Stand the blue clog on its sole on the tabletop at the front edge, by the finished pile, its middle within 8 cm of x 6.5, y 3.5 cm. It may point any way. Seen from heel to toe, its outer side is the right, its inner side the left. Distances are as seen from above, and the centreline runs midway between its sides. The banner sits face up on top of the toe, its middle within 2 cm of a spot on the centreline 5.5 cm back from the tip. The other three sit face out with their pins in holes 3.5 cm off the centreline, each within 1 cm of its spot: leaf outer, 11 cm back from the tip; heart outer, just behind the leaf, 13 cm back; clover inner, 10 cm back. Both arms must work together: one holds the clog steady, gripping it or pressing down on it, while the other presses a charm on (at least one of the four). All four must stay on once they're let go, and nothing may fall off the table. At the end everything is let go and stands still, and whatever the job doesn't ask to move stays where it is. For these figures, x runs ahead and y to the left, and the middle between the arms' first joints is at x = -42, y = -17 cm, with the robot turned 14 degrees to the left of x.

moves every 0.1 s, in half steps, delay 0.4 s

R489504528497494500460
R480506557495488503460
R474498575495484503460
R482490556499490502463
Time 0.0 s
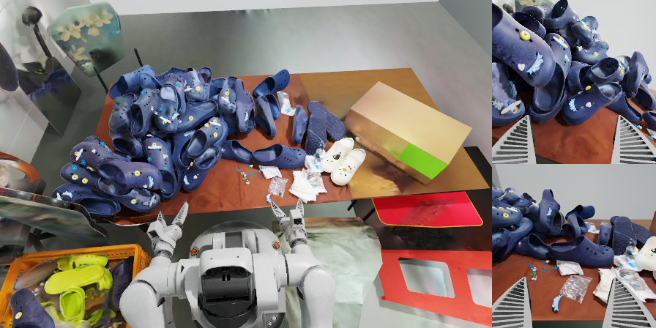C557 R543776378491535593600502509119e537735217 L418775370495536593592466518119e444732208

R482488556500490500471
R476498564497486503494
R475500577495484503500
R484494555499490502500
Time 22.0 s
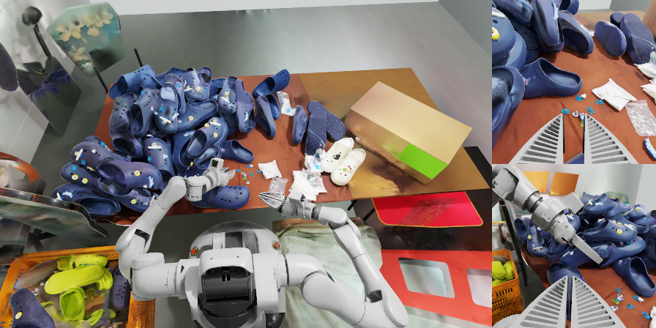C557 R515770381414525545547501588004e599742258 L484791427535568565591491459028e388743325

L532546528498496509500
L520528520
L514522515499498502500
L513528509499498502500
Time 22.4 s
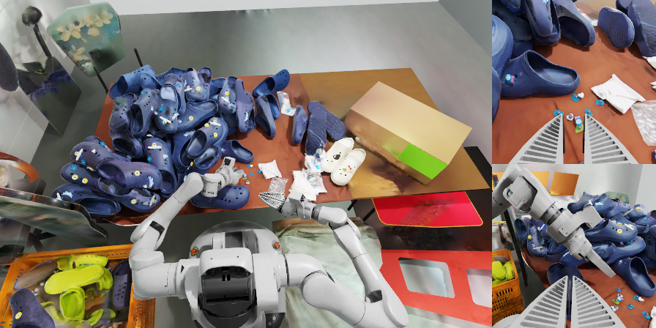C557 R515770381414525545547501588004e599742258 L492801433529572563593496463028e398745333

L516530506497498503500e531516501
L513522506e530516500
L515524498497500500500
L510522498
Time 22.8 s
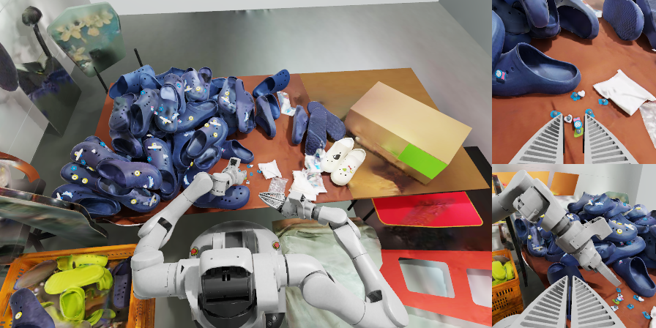C557 R515770381414525545547501588004e599742258 L495807436525574563593498464028e405745336

L508516499499500502500
L506514500
L506512500
L506510502499500502500e517512496
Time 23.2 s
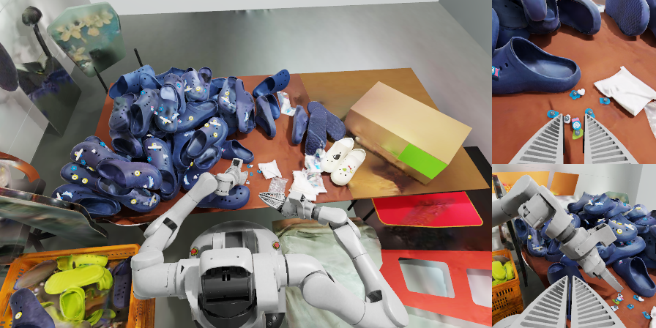C557 R515770381414525545547501588004e599742258 L497811437524574563594499465028e408747336

L506510502e520512496
L510512495
L507508495
L501504498
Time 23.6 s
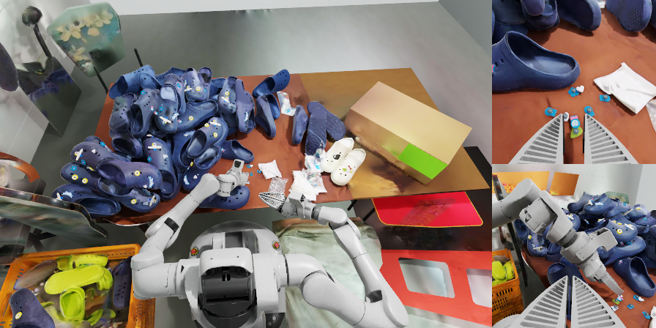C557 R515770381414525545547501588004e599742258 L497813438523575563594500466028e410747336

hold
hold
hold
hold
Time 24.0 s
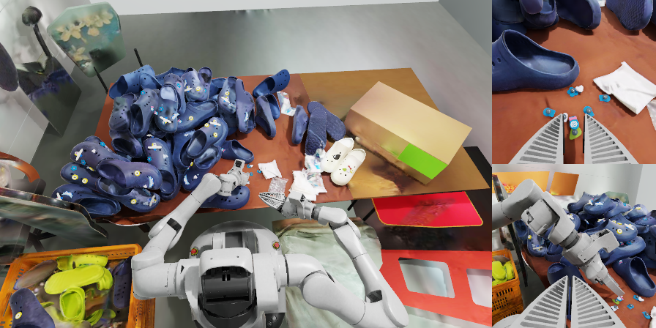C557 R515770381414525545547501588004e599742258 L498814437523575562594500466028e412749336

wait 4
L500504497500498500484
L500508497500498500484
L498510499500500500493
L499504502
L500506500
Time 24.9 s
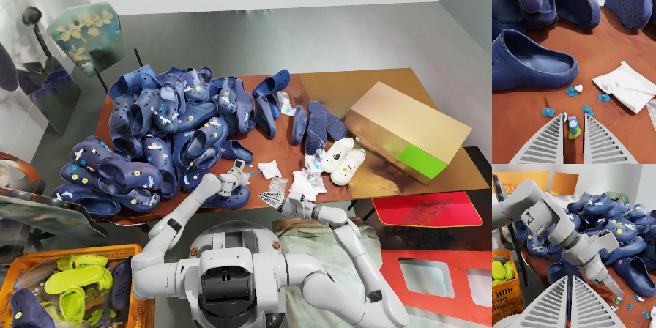C557 R515770381414525545547501588004e599742258 L498815437523575562594500465020e412749336

L501508498e508512491
L501510498e509514489
L507510492
L504508495
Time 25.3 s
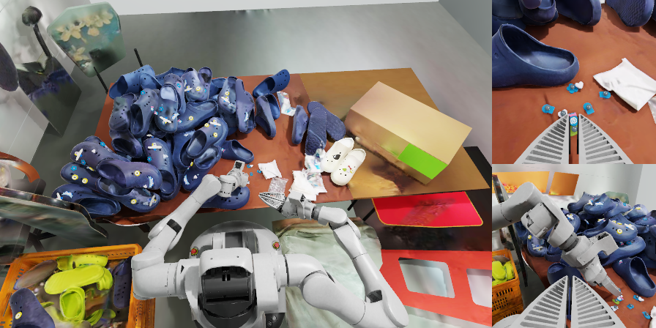C557 R515770381414525545547501588004e599742258 L498816437523575562594500466011e412750335

L501508498
L501510498
L503506500
L503506500
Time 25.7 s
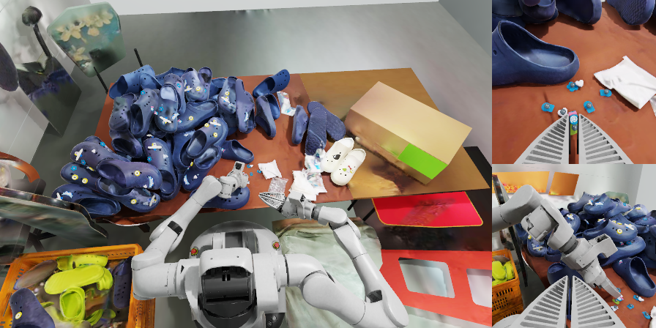C557 R515770381414525545547501588004e599742258 L498818437523575562594500466011e413751334

L503508500e509510492
L503510500e508512491
L507510495
L504508498
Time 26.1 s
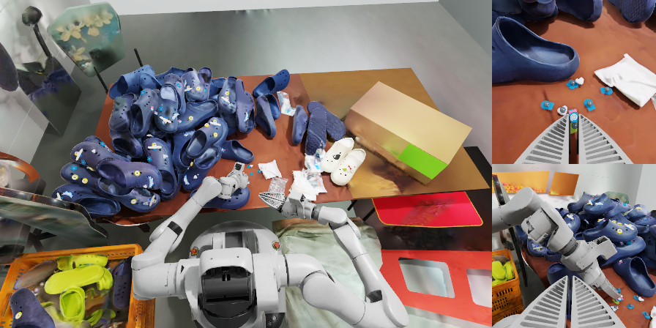C557 R515770381414525545547501588004e599742258 L497820436522575562594500466011e413751333

L503506500
L503506500
L503506500
L501506498
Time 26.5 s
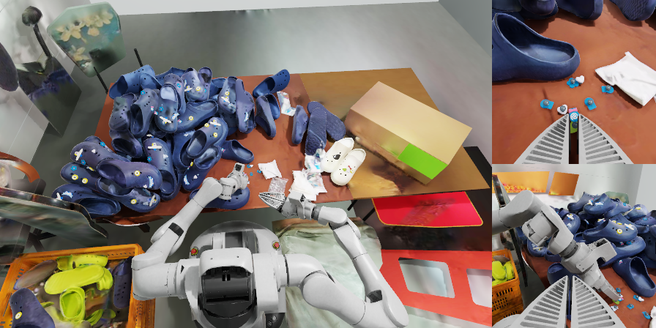C557 R515770381414525545547501588004e599742258 L497821437522575562594500466011e414753332

L501506498
L503508500
L503508500
L503506500e508508494
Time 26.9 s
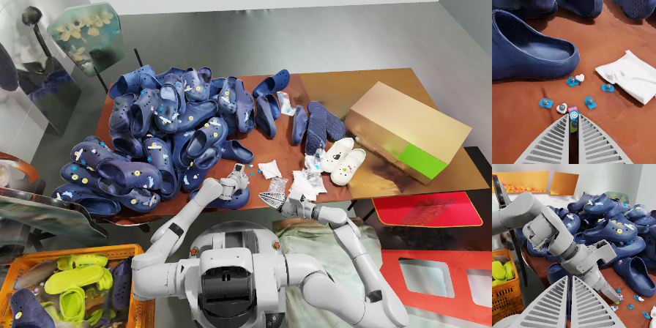C557 R515770381414525545547501588004e599742258 L497822437523575562594500466011e414753332

L503508500e508510491
L500500500
L500500500
hold
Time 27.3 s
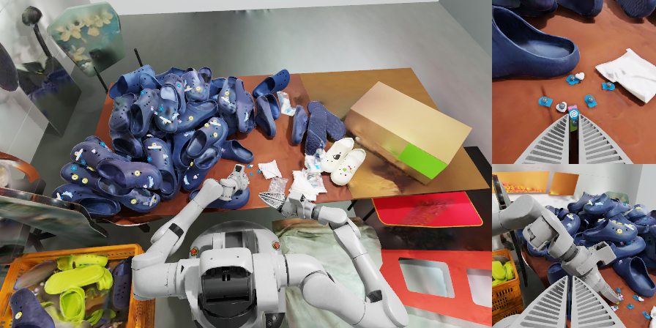C557 R515770381414525545547501588004e599742258 L497824437523575562594500466011e414753332

hold
hold
L501500498500500500495
L501500498500500500495
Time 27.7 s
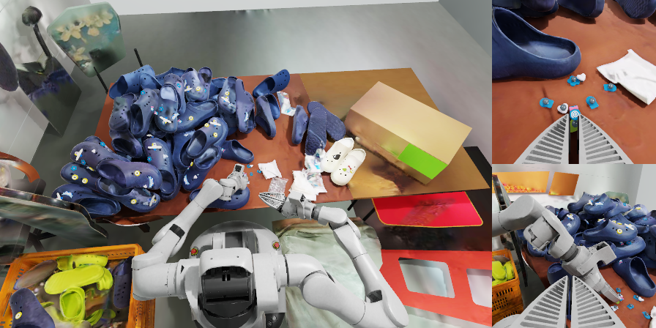C557 R515770381414525545547501588004e599742258 L497824437523575562594500466011e414754331

L500500500500500500495
L500502500500500500495
hold
hold
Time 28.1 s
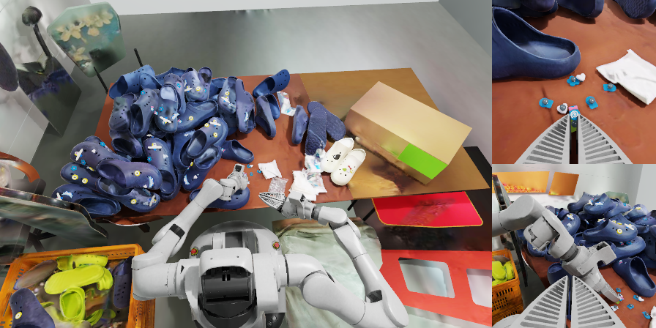C557 R515770381414525545547501588004e599742258 L497824437523575562594500466006e414754331

L500500500500500500507
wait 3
L500498497
L498494496
L497494492
L495494490
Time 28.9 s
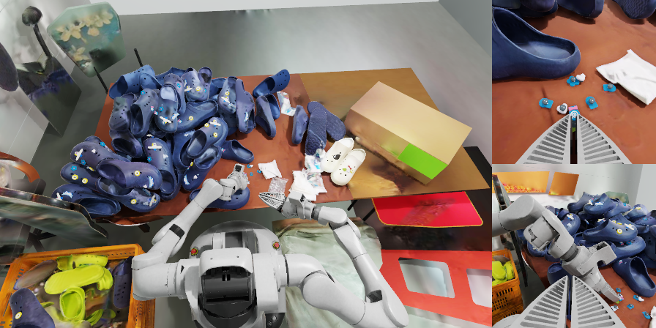C557 R515770381414525545547501588004e599742258 L497824437523575562594500466005e414754331

L495496488
L493494486
L495480488
L495468488
L498476493
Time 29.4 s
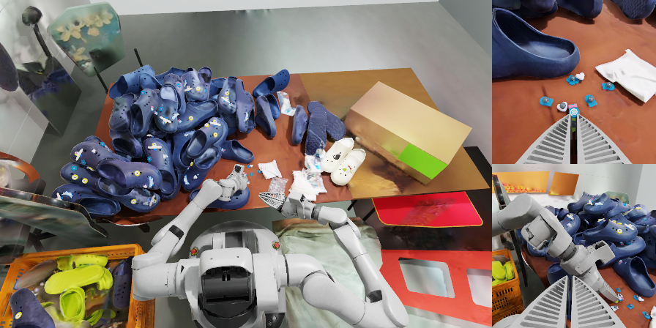C557 R515770381414525545547501588004e599742258 L497823436523575562594500465005e413754330

L503490497
hold
hold
hold
